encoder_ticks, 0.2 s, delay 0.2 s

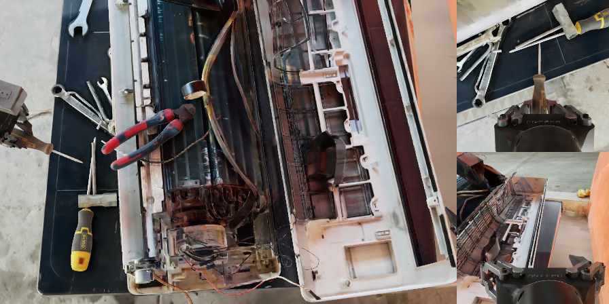R joints -121 73 71 135 21 -31 -37, 304 -338 221, 80 22 -56, 27 -96 0, 102. L joints 16 -28 39 -75 12 -6 73, 468 422 63, -2 -7 -100, -94 33 0, 26. Camera 92 46 1063, 33 0 -94, -1 -100 0
671,2876,2854,3584,2285,1693,1632,102,2228,1732,2495,1193,2183,1984,2884,26

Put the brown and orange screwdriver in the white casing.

671,2876,2854,3584,2285,1693,1632,102,2218,1737,2494,1188,2169,1997,2903,12
